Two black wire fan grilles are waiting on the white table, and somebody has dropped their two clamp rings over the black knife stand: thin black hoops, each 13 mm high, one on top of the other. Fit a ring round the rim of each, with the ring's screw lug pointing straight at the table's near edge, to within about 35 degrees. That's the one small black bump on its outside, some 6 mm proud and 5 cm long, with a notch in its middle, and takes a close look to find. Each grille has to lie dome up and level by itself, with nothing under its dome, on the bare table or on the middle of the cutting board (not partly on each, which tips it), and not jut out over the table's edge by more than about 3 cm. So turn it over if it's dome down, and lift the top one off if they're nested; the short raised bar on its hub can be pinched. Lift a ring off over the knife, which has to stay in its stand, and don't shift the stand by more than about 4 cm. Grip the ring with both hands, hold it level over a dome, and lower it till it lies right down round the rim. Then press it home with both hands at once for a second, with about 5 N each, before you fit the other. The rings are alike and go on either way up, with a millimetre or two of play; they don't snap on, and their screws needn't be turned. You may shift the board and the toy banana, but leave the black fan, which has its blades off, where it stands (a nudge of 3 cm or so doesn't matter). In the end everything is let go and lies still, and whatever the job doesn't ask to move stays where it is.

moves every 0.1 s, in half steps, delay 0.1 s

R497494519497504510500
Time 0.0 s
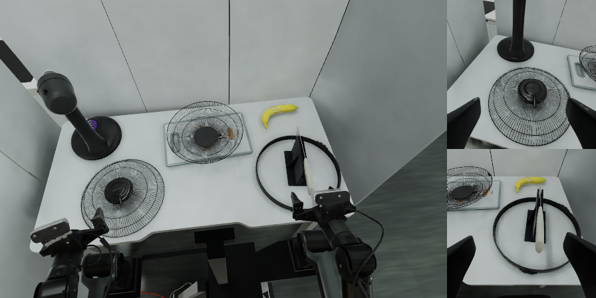C558 R560672323490550586599498514100 L399671305473549583594493535100

R494488536494510520500
R487480579487522541479
R481470615485530558479
R469476642483536570472
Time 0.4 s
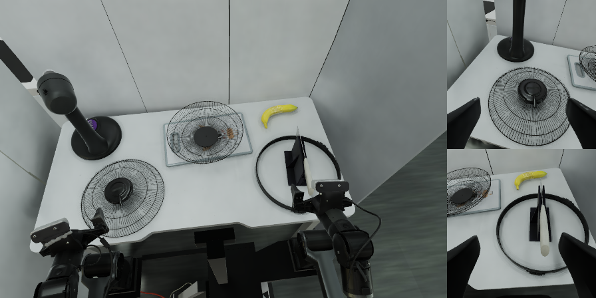C558 R559672330489556582599511506084 L399671305473549583593493535100

R461482656482540575481
R437500650483534570473
R418512640483526566481
R399532616483518557483
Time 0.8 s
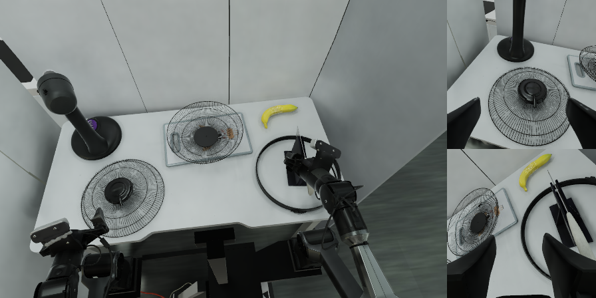C558 R551673354481563576586548482047 L399671305473549583593493535100

R385544599481510551491
R370556577479508548500
R366564564477506542500
R366576546476508540500
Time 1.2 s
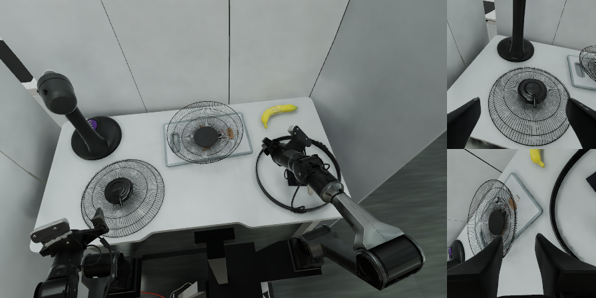C558 R532684368469568567569564467035 L399671305473549583593493535100

R371584537477510535500
R387590528477514533500
R401590524478518529500
R430566521486516522500
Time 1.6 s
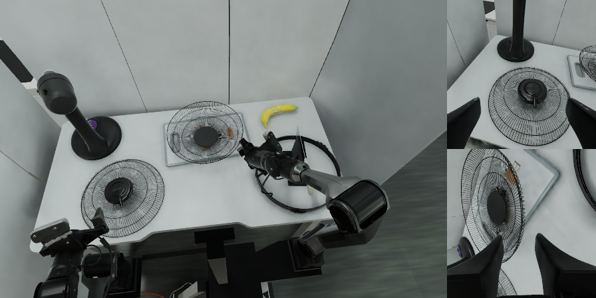C558 R512701372460572557555568452035 L399671305473549583593493535100

R454544518491514516500
R474516515497508510500
R486502513502504505500
R492494511
